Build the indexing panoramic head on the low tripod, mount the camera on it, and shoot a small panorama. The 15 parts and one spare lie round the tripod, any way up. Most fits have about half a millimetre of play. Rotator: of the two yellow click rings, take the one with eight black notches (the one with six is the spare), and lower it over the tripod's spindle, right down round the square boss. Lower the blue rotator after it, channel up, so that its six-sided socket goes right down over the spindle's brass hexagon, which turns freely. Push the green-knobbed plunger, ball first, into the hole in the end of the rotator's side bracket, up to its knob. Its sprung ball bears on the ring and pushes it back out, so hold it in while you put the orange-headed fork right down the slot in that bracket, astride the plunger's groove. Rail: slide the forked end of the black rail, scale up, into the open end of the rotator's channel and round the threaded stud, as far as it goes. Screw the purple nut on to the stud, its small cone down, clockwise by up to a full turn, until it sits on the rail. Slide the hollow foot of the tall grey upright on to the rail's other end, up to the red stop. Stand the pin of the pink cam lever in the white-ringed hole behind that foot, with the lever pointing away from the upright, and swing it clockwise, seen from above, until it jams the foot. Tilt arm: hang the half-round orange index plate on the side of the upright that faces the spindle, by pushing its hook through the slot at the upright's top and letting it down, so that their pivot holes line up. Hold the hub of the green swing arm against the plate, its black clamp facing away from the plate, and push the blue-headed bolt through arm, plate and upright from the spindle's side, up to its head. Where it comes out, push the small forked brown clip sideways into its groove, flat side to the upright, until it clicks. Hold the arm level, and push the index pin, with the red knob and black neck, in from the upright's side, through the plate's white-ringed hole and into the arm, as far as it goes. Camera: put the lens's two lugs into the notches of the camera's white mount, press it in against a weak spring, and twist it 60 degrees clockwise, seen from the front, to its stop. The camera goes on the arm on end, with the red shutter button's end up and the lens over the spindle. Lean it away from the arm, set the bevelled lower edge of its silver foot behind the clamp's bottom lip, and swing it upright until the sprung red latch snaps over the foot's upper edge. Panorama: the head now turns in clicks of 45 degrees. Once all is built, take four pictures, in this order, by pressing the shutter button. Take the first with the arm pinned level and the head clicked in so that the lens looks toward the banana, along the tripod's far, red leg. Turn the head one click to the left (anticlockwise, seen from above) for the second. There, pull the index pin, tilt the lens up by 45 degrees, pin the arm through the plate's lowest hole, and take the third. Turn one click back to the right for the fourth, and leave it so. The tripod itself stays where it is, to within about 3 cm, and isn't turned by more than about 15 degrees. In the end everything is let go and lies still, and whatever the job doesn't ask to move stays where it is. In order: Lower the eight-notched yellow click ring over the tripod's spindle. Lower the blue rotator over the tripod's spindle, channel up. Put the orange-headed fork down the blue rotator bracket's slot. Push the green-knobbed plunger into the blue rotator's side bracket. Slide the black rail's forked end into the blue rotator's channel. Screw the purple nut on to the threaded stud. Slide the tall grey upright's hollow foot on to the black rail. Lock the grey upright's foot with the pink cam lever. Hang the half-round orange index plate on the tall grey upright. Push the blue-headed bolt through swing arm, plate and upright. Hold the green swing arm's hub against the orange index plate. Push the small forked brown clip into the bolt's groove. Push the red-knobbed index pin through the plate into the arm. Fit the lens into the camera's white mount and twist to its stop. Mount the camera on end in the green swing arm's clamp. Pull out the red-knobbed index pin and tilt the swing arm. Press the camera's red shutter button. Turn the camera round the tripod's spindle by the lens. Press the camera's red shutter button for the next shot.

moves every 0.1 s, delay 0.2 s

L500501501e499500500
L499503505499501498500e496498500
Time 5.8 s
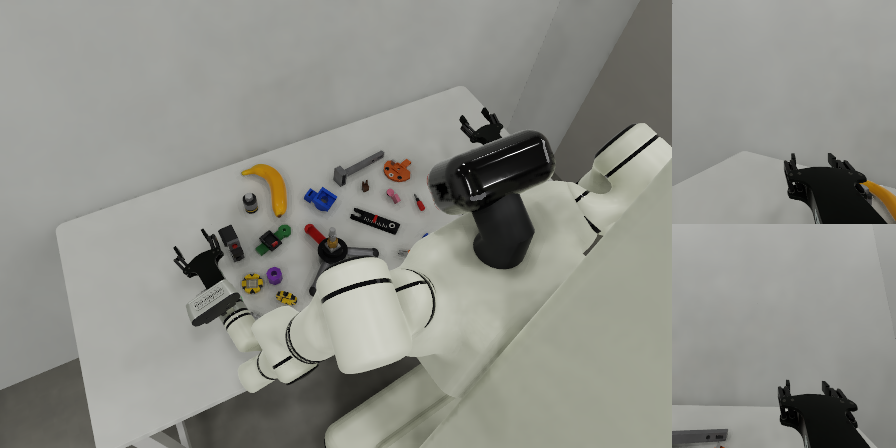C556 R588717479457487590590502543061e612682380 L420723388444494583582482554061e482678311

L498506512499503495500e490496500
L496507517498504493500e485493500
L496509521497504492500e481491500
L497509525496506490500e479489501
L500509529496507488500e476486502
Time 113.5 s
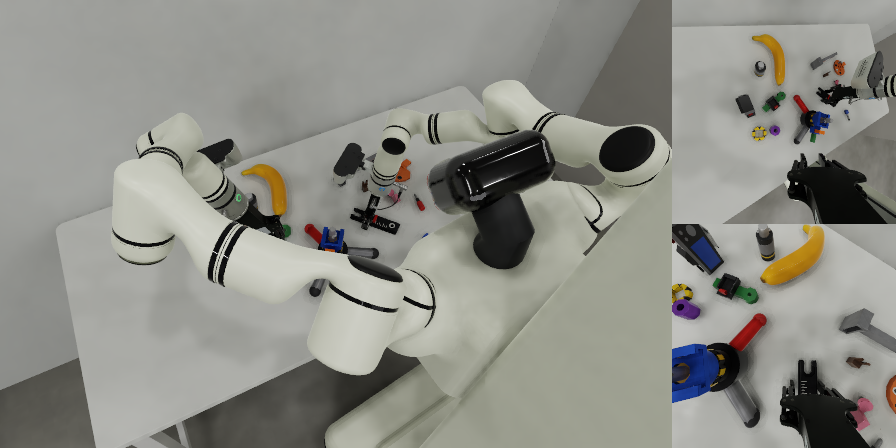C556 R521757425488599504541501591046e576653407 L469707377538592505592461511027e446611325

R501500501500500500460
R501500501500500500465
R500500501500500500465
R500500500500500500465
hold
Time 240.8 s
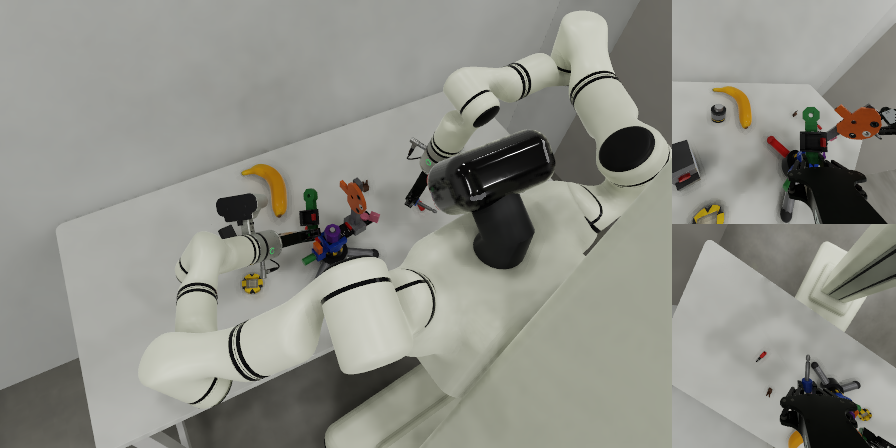C556 R540710406484598513447503415018e599628420 L488722392553563558583449479022e454656295

R485465498501492500490 L515493495501496488490
R491477499501495499490 L510496496500498492490
R490476498501494500490 L509496497500498492490
R488470497500492499490 L512493497500497489490
R485466497501491499490 L515494495500496488490
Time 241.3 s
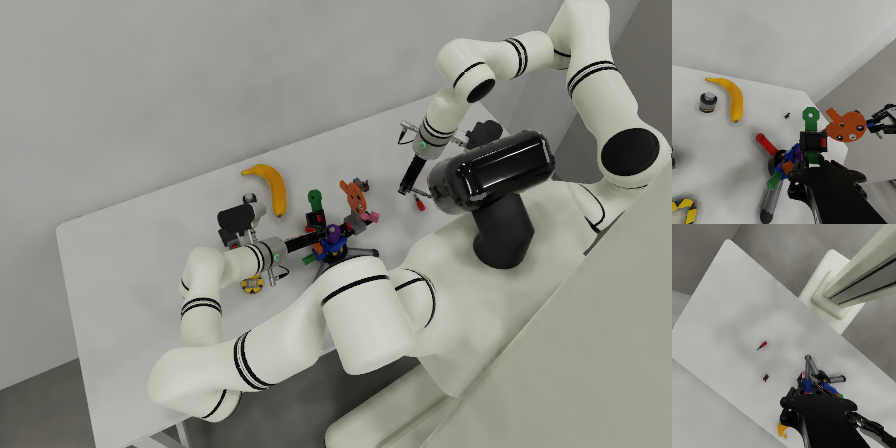C556 R535697404485598512457504410018e594619420 L493719390558553561576437483022e457659291

R490477498501494500490 L510495497500497492490
R488477496500493500490 L510495497500498491490
R485472495500490499490 L513493497500498488490
R480468494501488499490 L515494495500497487490
R488481495501492499490 L509495497500498492490
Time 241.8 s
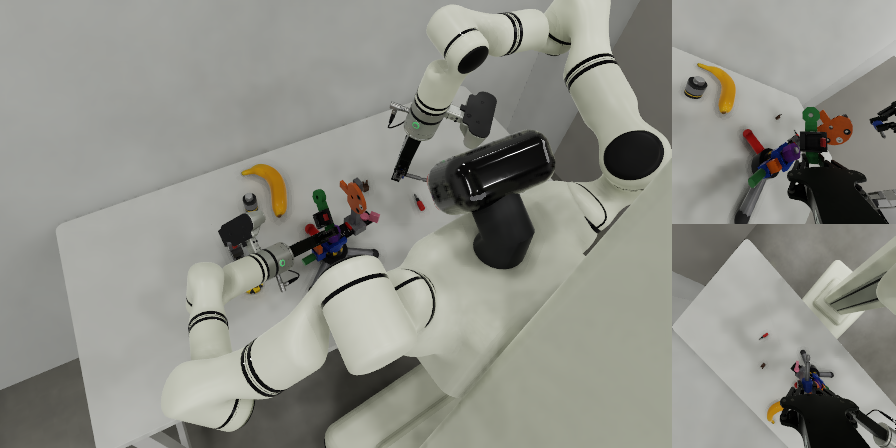C556 R529684403485598510470505405018e588612418 L499716389564542564564424487022e461662289

R482487492500489500490 L512494496500498489490
R474487490500483499490 L518490495500497484490
R468496488500481499490 L523490493499498481490
R468508487500480498490 L522489494500498480490
R471518488500483499490 L519491496500499484490
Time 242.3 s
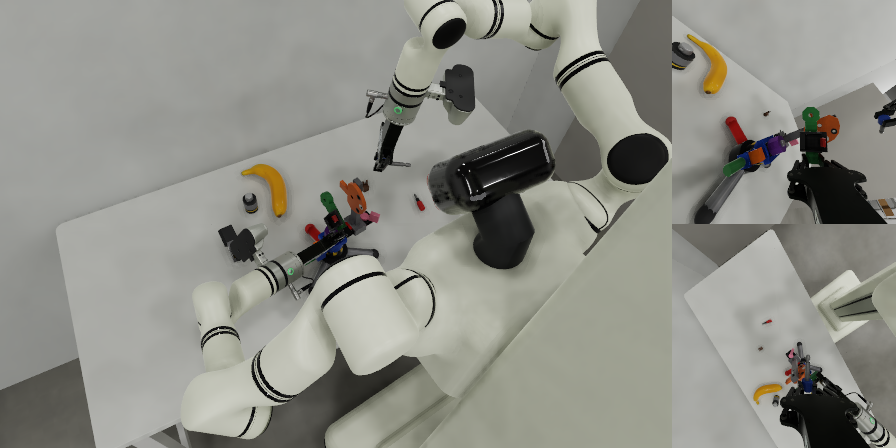C556 R518675400485598508494507400018e578607414 L506713386569527567545411490022e467667287

R473523488499484500490 L516493497500500488490
R480521490499487499490 L512494498500500492490
R481522491500489499490 L511497501500500495490
R479525491500486500490 L511498504500500497490
R479525490499487500490 L510499504
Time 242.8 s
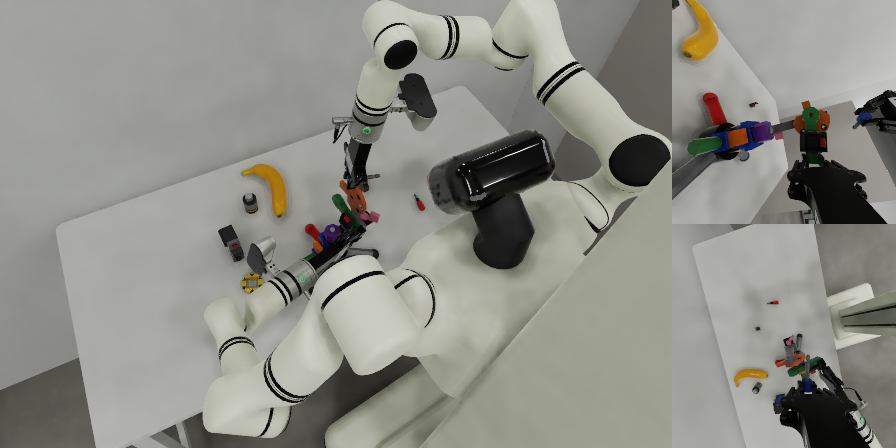C556 R505684396485599504522507403018e567613409 L513709385572512568525403491022e472671288

R479526490499487500490 L506499502
R480525490500487500490 L503499500
R483522491500490499490 L502499499
R487515493500492500490 L502500499
R490512494499493500490
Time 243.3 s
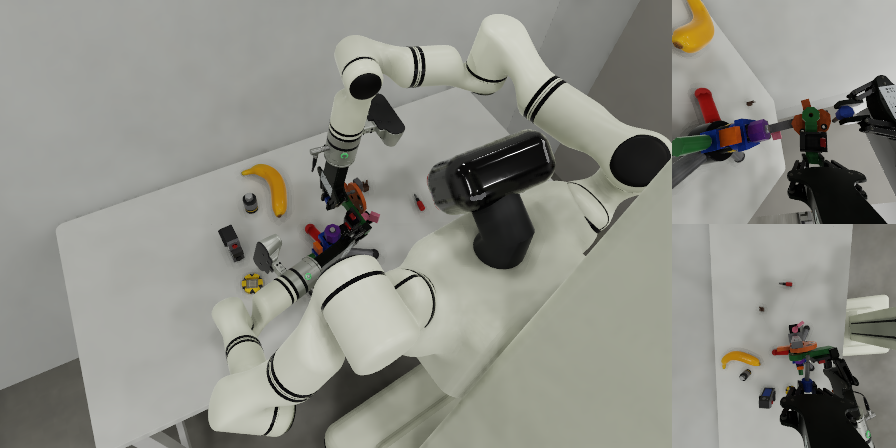C556 R495697393485599500544507410018e559620404 L516709386572510569523403491022e474672289

R492511496499494500490
R493510496500495500490
R494508496500495500490
R495507496500496500490
R496505497500497500490
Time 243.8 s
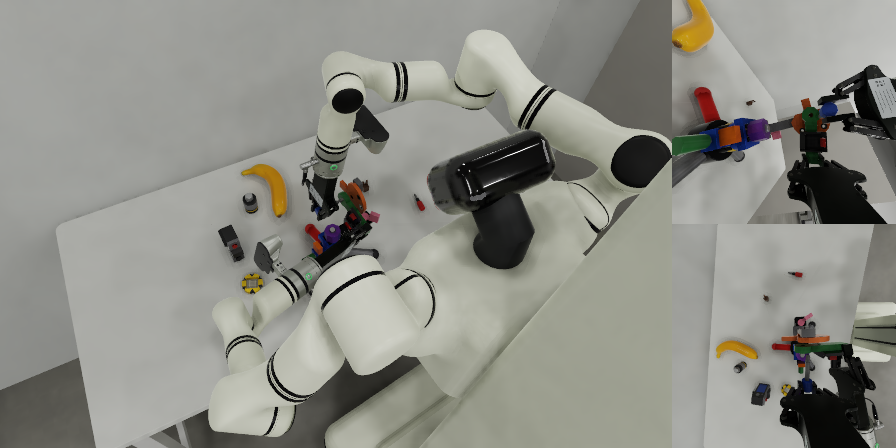C556 R490703391485599499553507416018e555623400 L516709386572510568523403491022e474672289

R499504500
R502504502499498500490
R505504503499497500490
R503502502
hold
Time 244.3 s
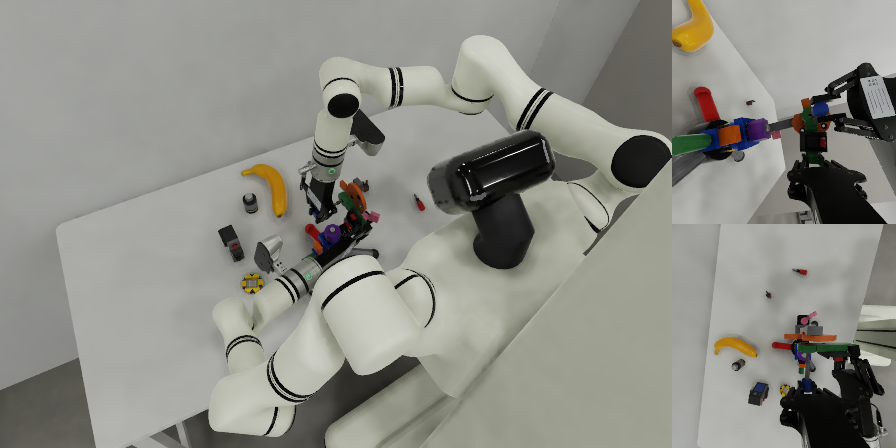C556 R490705391486599498557507418018e554625399 L516709386572510568523403491022e474672289

hold
hold
hold
R501500498 L501500500
R502500497501499499490 L503500501
R503500499 L503500501499499500490
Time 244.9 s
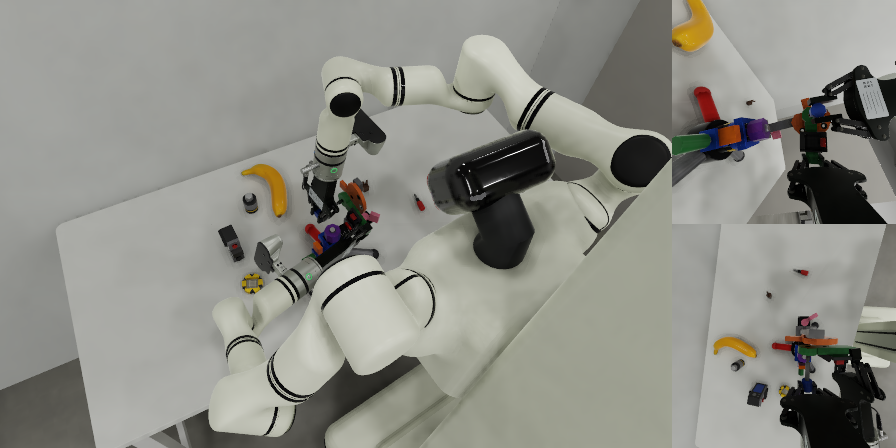C556 R490706392486599498558507419018e555625400 L516709386572510568523403491022e474672289

R503500500 L503500501
R504500502 L502501501500499502490
R505500503 L502501501
R505500503 L502501501
R505501503 L502501501
